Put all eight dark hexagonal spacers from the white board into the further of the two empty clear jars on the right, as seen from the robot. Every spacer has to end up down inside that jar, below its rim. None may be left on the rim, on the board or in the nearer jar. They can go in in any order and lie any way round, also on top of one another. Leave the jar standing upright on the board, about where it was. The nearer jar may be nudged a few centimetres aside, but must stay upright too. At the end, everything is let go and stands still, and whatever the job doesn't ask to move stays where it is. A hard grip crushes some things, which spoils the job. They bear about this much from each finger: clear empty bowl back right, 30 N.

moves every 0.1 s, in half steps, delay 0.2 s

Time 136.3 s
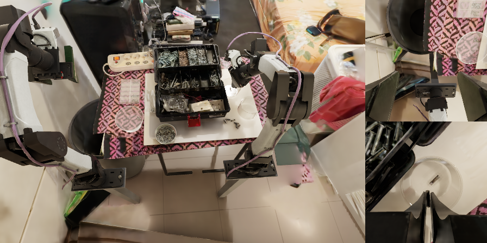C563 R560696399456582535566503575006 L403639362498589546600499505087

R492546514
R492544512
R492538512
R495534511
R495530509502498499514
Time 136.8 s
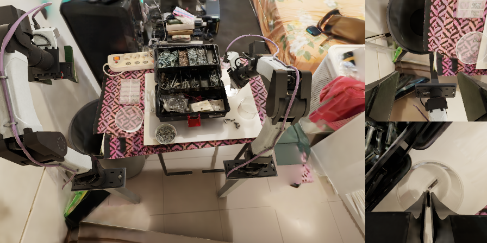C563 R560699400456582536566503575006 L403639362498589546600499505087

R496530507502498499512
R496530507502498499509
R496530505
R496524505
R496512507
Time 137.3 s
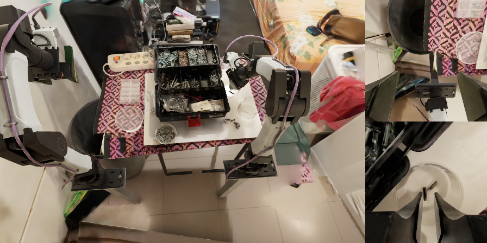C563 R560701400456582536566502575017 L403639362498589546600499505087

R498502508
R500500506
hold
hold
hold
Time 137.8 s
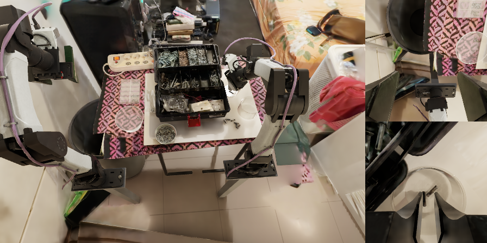C563 R559703401456582537566501575017 L403639362498589546600499505087

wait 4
R510470488
R520440481500502500500
R528408458501510502500
R532376443509518507500
R524384428514524508500
R507424408510528509500
R492468400501528511500
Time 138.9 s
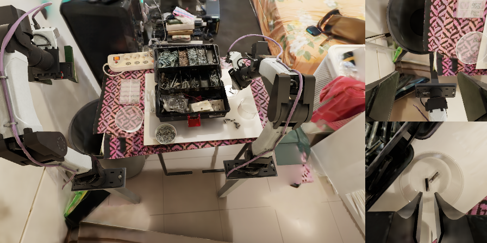C563 R562693397458581541569499572017 L403639362498589546600499505087

R489488404499530512500
R491486412506532510500
R489482420512532510500
R487478428516532509500
R488478432519534507500
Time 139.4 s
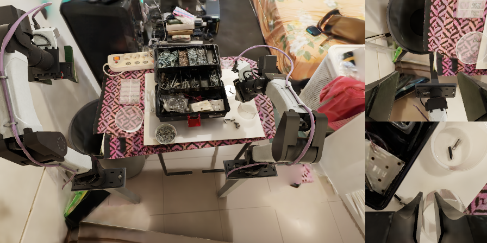C563 R562689376461578549580502560017 L403639362498589546600499505087

R489480435517534507500
R490484433517534507500
R493490429514536508500
R495500422509536507500
R496532441504538507500
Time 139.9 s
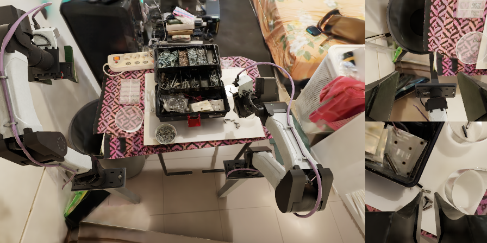C563 R558687361467571563588499547017 L403639362498589546600499505087

R500558463503538505500
R505568481501538504500
R503542511507532504500
R498508539517528507500
R491494549519522507500
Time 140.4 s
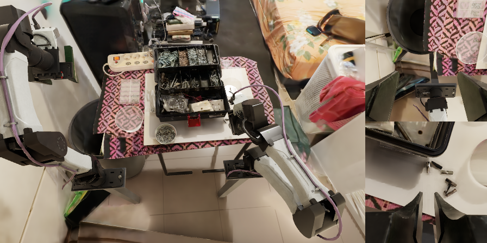C563 R554699348474571565593500537017 L403639362498589546600499505087

R487492546519516507500
R486490542516512509500
R487486540518510509500
R485486537516508509500
R487486534515506506500
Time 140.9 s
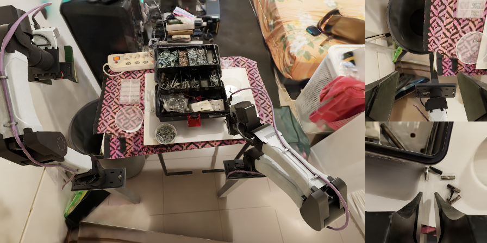C563 R553704351480571568596499530017 L403639362498589546600499505087

R487488534515506506500
R488486530515506506500
R491484526515506506500
R494478523514506508500
R496478522512506508500
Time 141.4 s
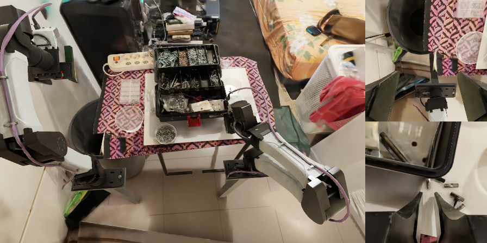C563 R551706354480570568596499529017 L403639362498589546600499505087

R497480518513506506500
R497480518511506505500
R498482514509506505500
R497486510507504504500
R498490508505502504500
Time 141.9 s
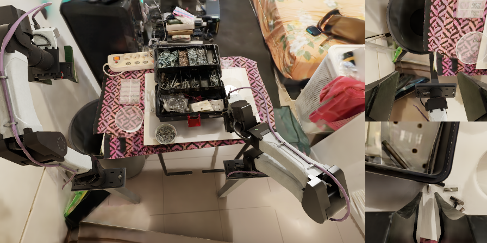C563 R551705355480568571596500527017 L403639362498589546600499505087

R499494504
R499496502
hold
hold
hold
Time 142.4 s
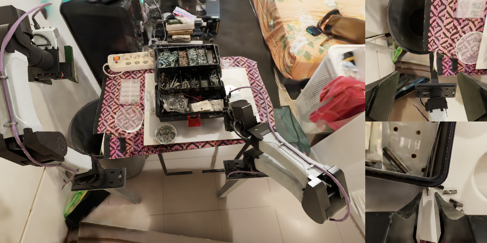C563 R551704356480566573597500526017 L403639362498589546600499505087

hold
R499510502
R497520503501498498500
R498526501
R499526502
R500518500
R500512500
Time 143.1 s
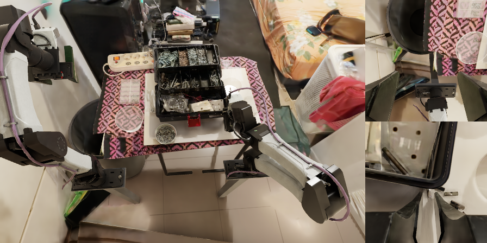C563 R550705357480565573597501526017 L403639362498589546600499505087

R502508499499498498493
R502508499499498498493
R502508499
R501508496
R499508496
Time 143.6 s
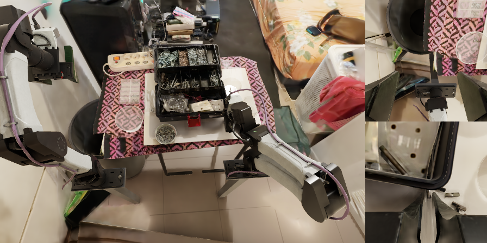C563 R550706357480564574597501526010 L403639362498589546600499505087

R501508496
R501506498499498498489
R501504498499498498489
R499504498498498499495
R501504496
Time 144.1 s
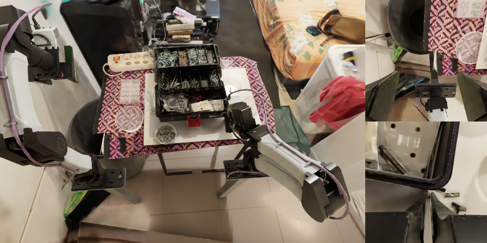C563 R550707357480564574596500526005 L403639362498589546600499505087

R501504496498500499496
R500492494
R500482492
R506460479
R511440461
R512414458
R516406457495502496496
R520442464491506495496
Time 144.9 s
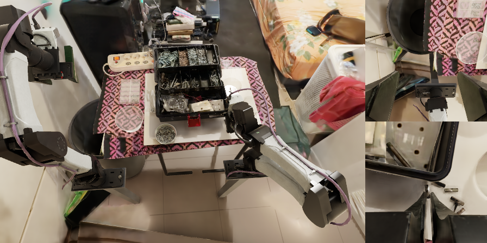C563 R550701355477563574596500529005 L403639362498589546600499505087

R521478470489508495496
R519500476491508495496
R514494485494508498496
R510488492498508499496
R507484496499508502496
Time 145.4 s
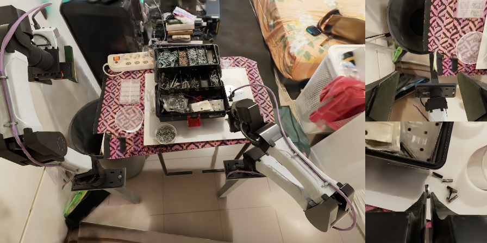C563 R551693351478565573595499530005 L403639362498589546600499505087

R504484499501506502496
R502486501
R502492501
hold
hold
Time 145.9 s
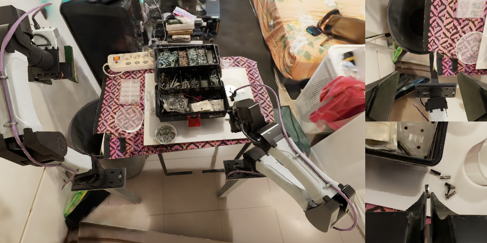C563 R552692350480566573596500527005 L403639362498589546600499505087

hold
hold
R503458505498498501496
R504416507494498500496
R519420530489496501496
R533462544484492500496
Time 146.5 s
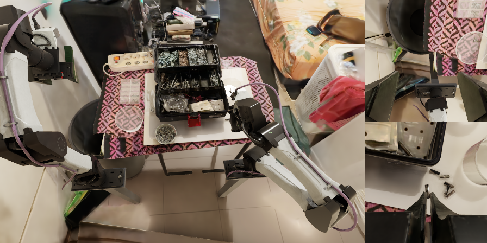C563 R553687350480565573597501526005 L403639362498589546600499505087

R541510540478486496496
R516526548480476499496
R493520564487472503496
R485516583490474506496
R489504572500480506496
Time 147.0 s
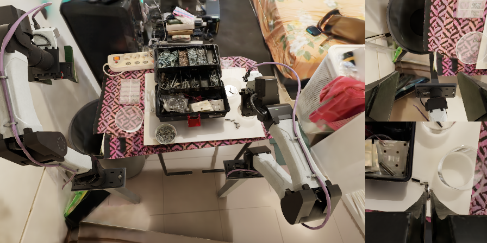C563 R562680360486573567598502519005 L403639362498589546600499505087

R488498580507482506496
R487496586507484506496
R488502605502486507496
R490502580505488505496
R491510576503490505496
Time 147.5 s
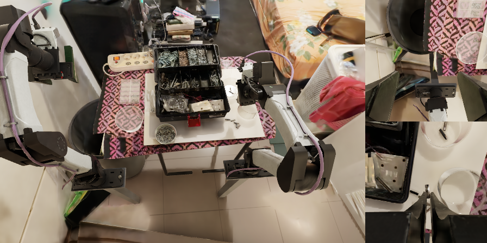C563 R561684372480579559597505525005 L403639362498589546600499505087

R492504583503490505496
R493512602500490506496
R496514576500490506496
R494526567500490506496
R493534569500490506496
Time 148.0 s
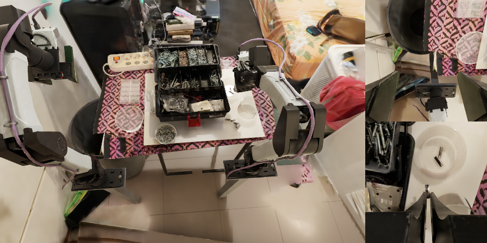C563 R560686388479581554596507526005 L403639362498589546600499505087

R493544579498490506496
R493538562498490506496
R494538544503492505496
R495538534505492505496
R494544529505492505496
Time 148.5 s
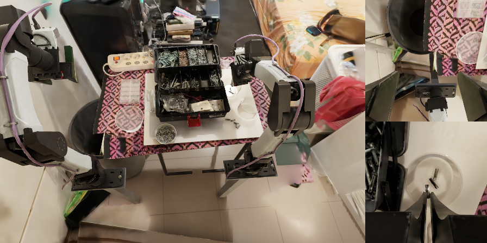C563 R560692398477583550596509527005 L403639362498589546600499505087

R494548523503492505496
R495546517503492505496
R494542513501492504496
R494544507499492504496
R495548503497492503496
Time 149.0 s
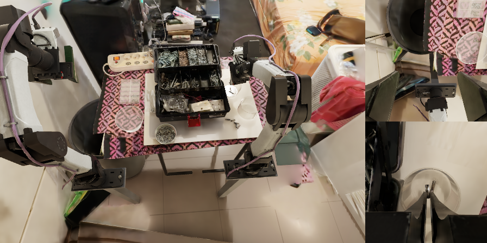C563 R559696403477582553596509528005 L403639362498589546600499505087

R493548502499492504496
R494548500497492503496
R495544496496492505496
R493540494496492505496
R494536492497492503514
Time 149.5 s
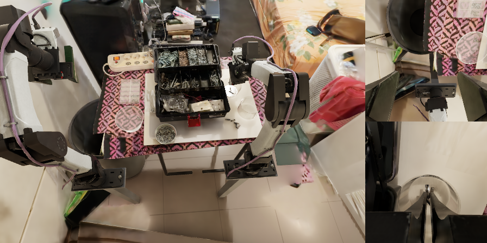C563 R559699405477581553596509528005 L403639362498589546600499505087

R494534492497494503513
R494534490496494505510
R494534490495494505500
R496530491495494503500
R499518496
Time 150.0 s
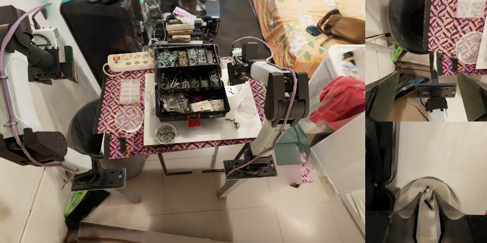C563 R559701405476581553595509529017 L403639362498589546600499505087

R500506500
hold
hold
hold
hold
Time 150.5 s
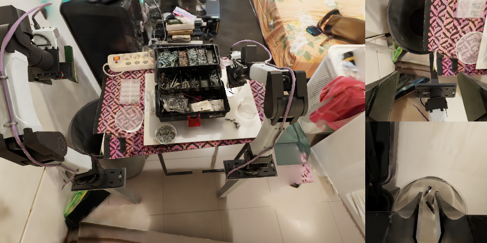C563 R558704405474582552595511531017 L403639362498589546600499505087

hold
R504472487
R509442474
R514404458502498499500
R514368448506498500500
R513358431511496499505
R511368414511496497506
R508418394507494498507
